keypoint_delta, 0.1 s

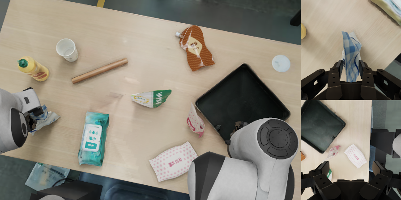R 218 872 22, 1 100 -4, -21 -4 -98, 85. L -431 1154 155, -1 100 0, 45 0 -89, 33. Camera 1300, 0 98 19, 100 0 0

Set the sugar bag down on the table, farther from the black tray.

L497502501518499471488500530
